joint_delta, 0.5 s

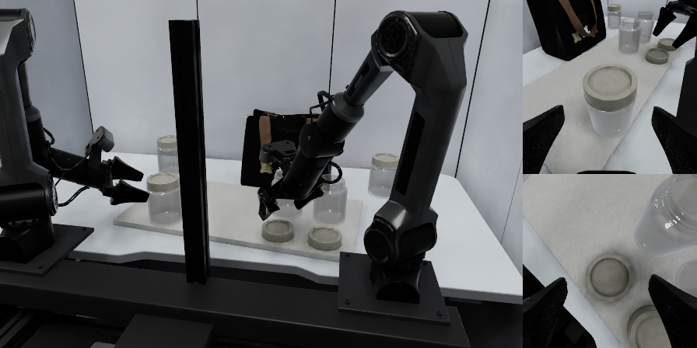R joints 42 87 -29 6 7 -12, 228 -105 84, 37 39 -84, 71 -71 -2, 89. L joints 29 98 -15 91 -64 -6, 235 212 109, 47 -78 -42, -87 -50 -5, 99. Camera -576 -188 487, 92 14 -38, 16 -99 1

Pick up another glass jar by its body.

R497481491487528512501 L508603468525504548501
